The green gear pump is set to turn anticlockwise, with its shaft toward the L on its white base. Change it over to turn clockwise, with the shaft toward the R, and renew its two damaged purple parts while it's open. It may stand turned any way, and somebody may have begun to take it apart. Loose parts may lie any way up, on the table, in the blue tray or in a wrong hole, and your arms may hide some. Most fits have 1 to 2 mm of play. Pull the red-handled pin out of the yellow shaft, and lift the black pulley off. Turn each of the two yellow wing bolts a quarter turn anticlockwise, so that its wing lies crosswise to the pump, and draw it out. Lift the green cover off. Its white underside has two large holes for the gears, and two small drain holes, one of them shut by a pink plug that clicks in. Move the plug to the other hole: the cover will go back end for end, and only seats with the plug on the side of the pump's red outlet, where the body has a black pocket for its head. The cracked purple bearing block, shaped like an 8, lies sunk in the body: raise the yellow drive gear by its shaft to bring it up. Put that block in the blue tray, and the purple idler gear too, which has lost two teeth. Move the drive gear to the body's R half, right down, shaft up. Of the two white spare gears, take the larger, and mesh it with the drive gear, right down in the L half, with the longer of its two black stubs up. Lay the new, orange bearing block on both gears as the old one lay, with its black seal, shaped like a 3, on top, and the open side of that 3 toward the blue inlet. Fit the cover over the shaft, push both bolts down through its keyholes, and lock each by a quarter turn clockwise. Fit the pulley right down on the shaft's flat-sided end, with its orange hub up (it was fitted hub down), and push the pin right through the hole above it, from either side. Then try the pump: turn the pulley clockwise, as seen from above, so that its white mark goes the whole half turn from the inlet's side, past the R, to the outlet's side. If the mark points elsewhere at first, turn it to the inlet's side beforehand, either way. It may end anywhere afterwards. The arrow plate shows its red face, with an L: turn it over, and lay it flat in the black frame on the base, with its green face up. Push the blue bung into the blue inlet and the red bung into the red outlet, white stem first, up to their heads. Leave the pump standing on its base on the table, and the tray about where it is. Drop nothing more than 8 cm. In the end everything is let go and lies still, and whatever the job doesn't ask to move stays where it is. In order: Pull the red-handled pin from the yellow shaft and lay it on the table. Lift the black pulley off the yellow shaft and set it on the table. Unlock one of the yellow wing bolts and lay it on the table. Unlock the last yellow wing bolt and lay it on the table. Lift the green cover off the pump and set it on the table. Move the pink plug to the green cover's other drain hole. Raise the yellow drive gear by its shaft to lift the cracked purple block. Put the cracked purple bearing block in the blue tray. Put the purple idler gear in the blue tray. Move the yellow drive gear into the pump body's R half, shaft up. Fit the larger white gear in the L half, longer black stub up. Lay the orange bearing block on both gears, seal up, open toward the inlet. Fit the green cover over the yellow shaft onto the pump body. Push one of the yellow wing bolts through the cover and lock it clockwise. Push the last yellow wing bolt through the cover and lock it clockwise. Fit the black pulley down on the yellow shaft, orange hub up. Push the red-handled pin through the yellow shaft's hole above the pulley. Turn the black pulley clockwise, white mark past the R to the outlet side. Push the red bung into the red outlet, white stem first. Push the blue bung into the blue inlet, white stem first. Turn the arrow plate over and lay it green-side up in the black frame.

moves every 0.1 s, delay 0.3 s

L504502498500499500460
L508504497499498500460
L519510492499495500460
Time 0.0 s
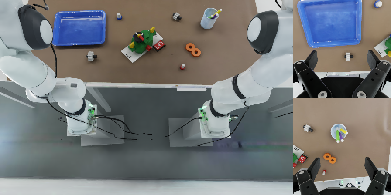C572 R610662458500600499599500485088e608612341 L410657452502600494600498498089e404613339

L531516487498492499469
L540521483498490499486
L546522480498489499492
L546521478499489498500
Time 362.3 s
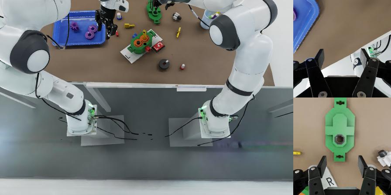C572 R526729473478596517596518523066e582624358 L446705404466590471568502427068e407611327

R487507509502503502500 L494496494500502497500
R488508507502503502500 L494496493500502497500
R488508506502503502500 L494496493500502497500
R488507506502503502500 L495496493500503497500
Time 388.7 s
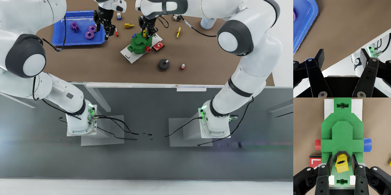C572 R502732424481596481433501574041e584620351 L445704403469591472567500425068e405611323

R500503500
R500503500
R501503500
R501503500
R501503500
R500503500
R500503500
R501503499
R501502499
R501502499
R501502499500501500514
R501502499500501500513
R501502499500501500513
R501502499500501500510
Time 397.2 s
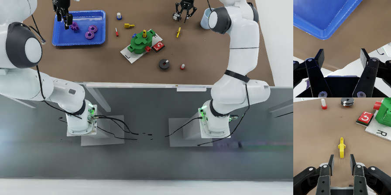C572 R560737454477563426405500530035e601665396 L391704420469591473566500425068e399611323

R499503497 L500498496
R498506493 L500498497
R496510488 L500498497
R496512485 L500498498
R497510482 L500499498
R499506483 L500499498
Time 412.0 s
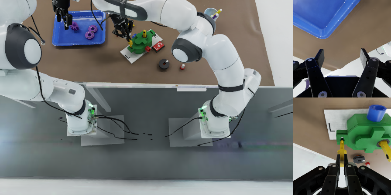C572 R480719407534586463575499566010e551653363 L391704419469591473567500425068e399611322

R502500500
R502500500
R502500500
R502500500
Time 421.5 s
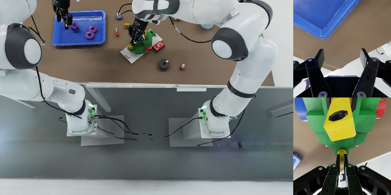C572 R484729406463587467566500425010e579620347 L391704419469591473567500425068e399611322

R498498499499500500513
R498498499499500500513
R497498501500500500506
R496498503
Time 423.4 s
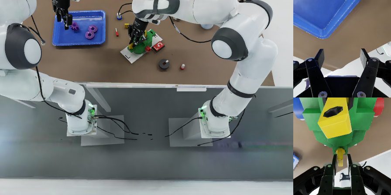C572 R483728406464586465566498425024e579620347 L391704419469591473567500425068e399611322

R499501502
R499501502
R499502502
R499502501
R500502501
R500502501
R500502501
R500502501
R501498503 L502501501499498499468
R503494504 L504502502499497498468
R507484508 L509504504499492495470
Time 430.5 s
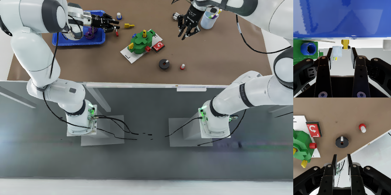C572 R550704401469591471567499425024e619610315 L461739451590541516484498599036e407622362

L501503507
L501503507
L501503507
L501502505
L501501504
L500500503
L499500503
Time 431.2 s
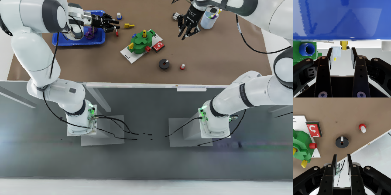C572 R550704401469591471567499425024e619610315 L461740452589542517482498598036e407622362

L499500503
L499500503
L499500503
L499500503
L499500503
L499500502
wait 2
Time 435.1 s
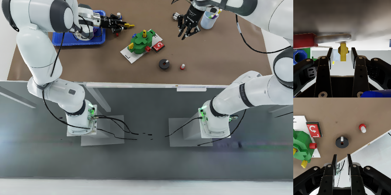C572 R550704401469591471567499425024e619610316 L472745455589542517481499598036e412625367

hold
hold
hold
hold
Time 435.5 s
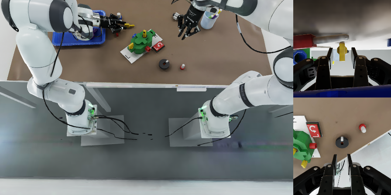C572 R550704401469591471567499425024e619610316 L471745455589542518481498598036e412625367

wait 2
L500499500500501499464
L500499500500501499464
L500499500500501499466
L500499499500501499483
L500499499500501499490
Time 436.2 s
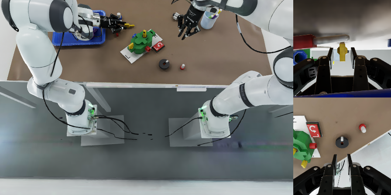C572 R550704401469591471567499425024e619610316 L471745455589542518481498598026e412625367

L500499499500501500491
L500499499500501500491
hold
hold
hold
hold
hold
hold
L500500498
L500500498
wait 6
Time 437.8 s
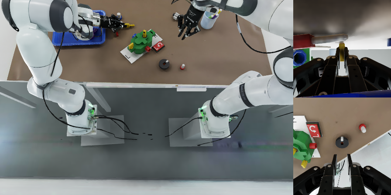C572 R550704401469591471567499425024e619610316 L471744455589542517482498598010e412625367

hold
hold
hold
L499494500
L499489500
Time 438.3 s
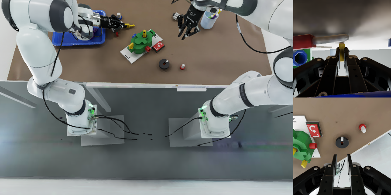C572 R550704401469591471567499425024e619610316 L471745455589542517483498598010e412625367

L503480498501502504491
L508471496502504508491
L515467492504506514491
L521466489505508519491
L526466485506509522491
L527468484507509523491
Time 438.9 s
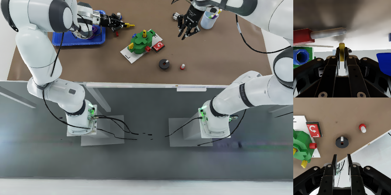C572 R550704401469591471567499425024e619610316 L472742455588546512489494599010e412624364

L526470485507509523491
L524472485508509523491
L524473486508509523491
L524473487508509522491
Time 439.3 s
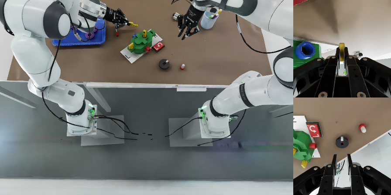C572 R550704401469591471567499425024e619610316 L480734450576565505505487599010e413619356

L524472487509509521491
L524472488509509521491
L525472488509509521491
L526471488509509520491
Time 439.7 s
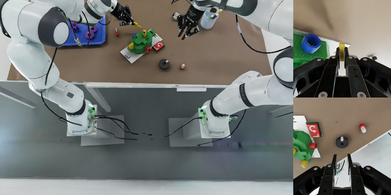C572 R550704401469591471567499425024e619610316 L486730447561579501521483596010e415617350

L527471488509509519491
L527471486509510519491
L526471485508510520491
L526471485508510520491
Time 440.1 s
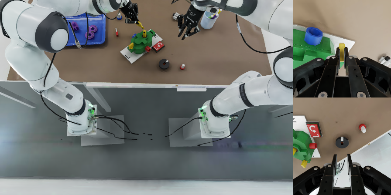C572 R550704401469591471567499425024e619610316 L493724444540592501539482590010e416616346

L526471485508510520491
L528472487507510520491
L529475488507511520491
L531477490507511520491
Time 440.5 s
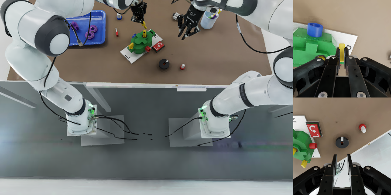C572 R550704401469591471567499425024e619610316 L500717439515599507557486581010e419616345

L532481492507510519491
L531485493507509517491
L526490496505506512491
L520499498503503508491
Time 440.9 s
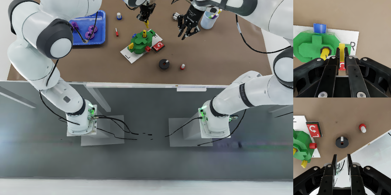C572 R550704401469591471567499425024e619610316 L505710435497599513568493573010e423617345

L513505500502501504491
L509508500502499502491
L508508499502499502491
L509505498
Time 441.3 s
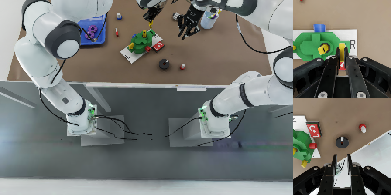C572 R550704401469591471567499425024e619610316 L510708433484597518575500566010e428619347

L510504497
L510504497
L510505497502498499491
L509503497502498498491
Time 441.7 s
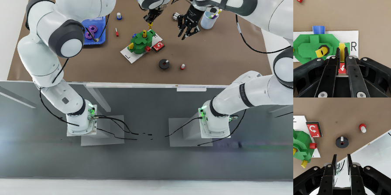C572 R550704401469591471567499425024e619610316 L510712434482597518576502565010e430621349

L510501497503499498491
L510499498503499498491
L510498497503499498491
L509498497503499498491
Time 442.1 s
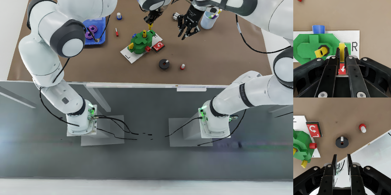C572 R550704401469591471567499425024e619610316 L510714433481597518575503566010e431621349

L509498497503499498491
L509498497503499498491
L510498497502499498491
L510498497502498498491
L508499497502499498491
L507499498
L506499499
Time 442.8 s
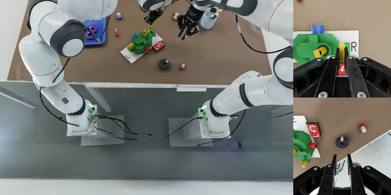C572 R550704401469591471567499425024e619610316 L511714433481596518575502566010e431621349

L505499498
L505499498
L504499498
L503499498
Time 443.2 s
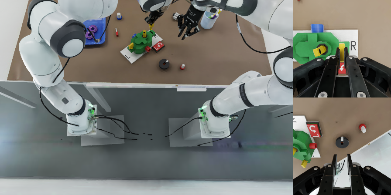C572 R550704401469591471567499425024e619610316 L511714433481596519575502566010e431621349

L503499498
L503499499
L503499499
L502500498
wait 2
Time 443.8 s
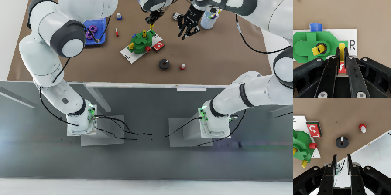C572 R550704401469591471567499425024e619610316 L512713433482596519575501566010e431621349

hold
L500503499502499500491
L500507499503500501491
L499509499
L499511499
L499511500
L499509501
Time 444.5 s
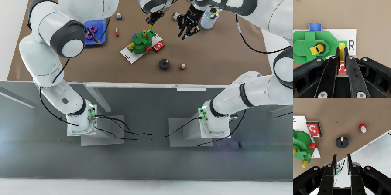C572 R550704401469591471567499425024e619610316 L513715433482596522575500566010e431621349

L499508501
L499507501
L499505501
L499503502
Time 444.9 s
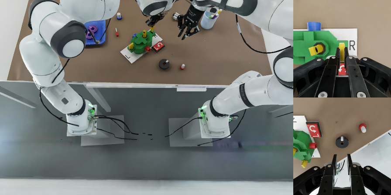C572 R550704401469591471567499425024e619610316 L513717433481596522575500566010e432621349

L499501502
L499501502
L499501502
L499501502
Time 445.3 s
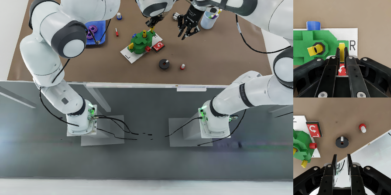C572 R550704401469591471567499425024e619610316 L513719433481596522575499566010e432622349

L499501502
L499501502
L499501502
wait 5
L500500499
L500501499
L500503499
L500504499
L500506499
L500507500
L500507500
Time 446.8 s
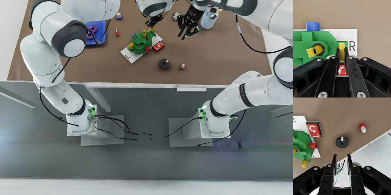C572 R550704401469591471567499425024e619610316 L512719433481596522575499566010e432622349

L500506500
L500506500
L500506500
L500504500
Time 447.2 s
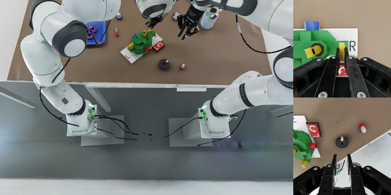C572 R550704401469591471567499425024e619610316 L513721433482596522575499566010e432622350

L500502500
hold
hold
hold
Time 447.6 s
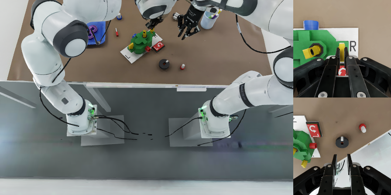C572 R550704401469591471567499425024e619610316 L513723433481596522575500566010e433622350

L500503500
L500506500
L500509500
L500511500
L500512500
L500509500
L500507500
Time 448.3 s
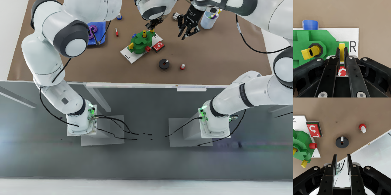C572 R550704401469591471567499425024e619610316 L513724433482596522575499566010e433622350

L500506500
L500505500
L500505499
L500504499
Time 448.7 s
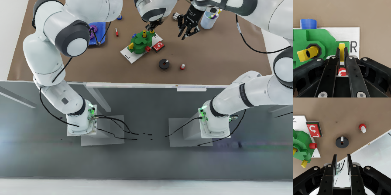C572 R550704401469591471567499425024e619610316 L513727433481596522575499566010e434623351

L500503500
hold
hold
hold
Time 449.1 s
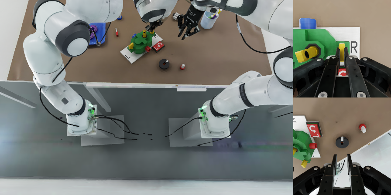C572 R550704401469591471567499425024e619610316 L512728433481596522575499566010e434623351

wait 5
L500501500500501500491
L499500500500503500491
L499500500500509500491
L499500499500514500491
L498500499500521500491
L498500499500526500491
L498500499499529499491
L498500499499531499491
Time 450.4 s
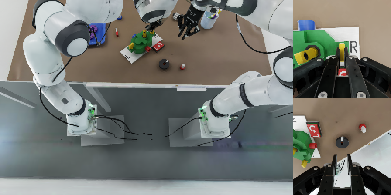C572 R550704401469591471567499425024e619610316 L513728433482595524581500559010e433623351

L498500499499531499491
L498500499499531499491
L498500499499531499491
L498500499499531499491
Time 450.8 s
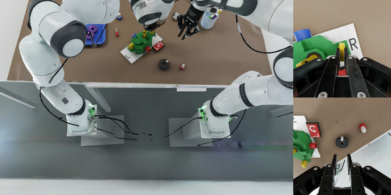C572 R550704401469591471567499425024e619610316 L513728433489595528594501535010e430621349

L498500499499531498491
L498500499499531498491
L498500498498530498491
L498500498498530498491
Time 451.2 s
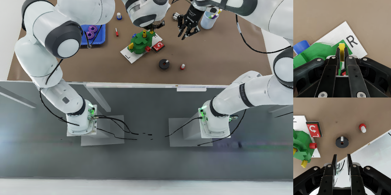C572 R550704401469591471567499425024e619610316 L513728433496595530600501510010e428619347

L498500498498530499491
L498500498498530499491
L497500498498530499491
L497500498499530499491
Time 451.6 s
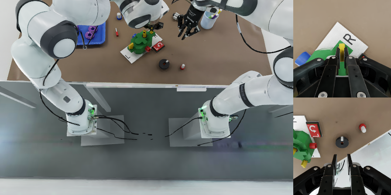C572 R550704401469591471567499425024e619610316 L513728433505595529598501480010e425618346

L497500498499530499491
L497500498499530499491
L497500498499527499491
L497500498499524499491
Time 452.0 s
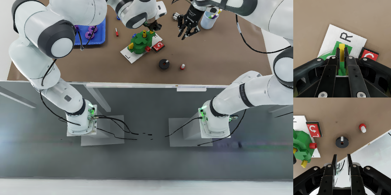C572 R550704401469591471567499425024e619610316 L513728433514596525586501449010e423617345

L497500498500518499491
L497500498500514499491
L497500498499509499491
L497500498499506499491
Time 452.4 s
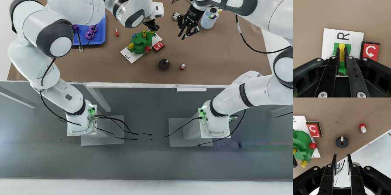C572 R550704401469591471567499425024e619610316 L513728433519596521572501430010e422617346

L497500498499504499491
L497500498499504499491
L497500498499503499491
L497500498499503499491
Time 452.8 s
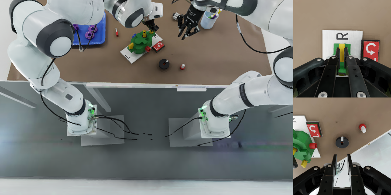C572 R550704401469591471567499425024e619610316 L513728433520596520568501427010e422617346

L497500498499503499491
L497500498499503499491
L497500498499503499491
L497500498499503499491
L497500498499503499491
L497500498
L497500498
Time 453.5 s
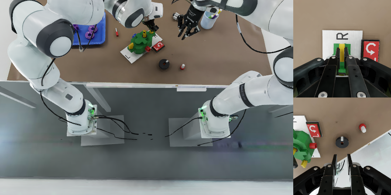C572 R550704401469591471567499425024e619610316 L513728433520596520568501426010e422617346

L497500498
L497500498
L497500498
L497500498
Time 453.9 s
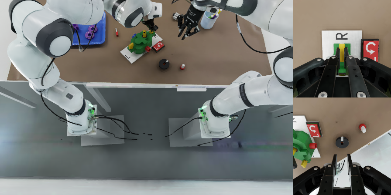C572 R550704401469591471567499425024e619610316 L513728433522596519566500425010e421617346

L497500498500500500514
L498500498499500500513
L498500498499500501513
L500497499
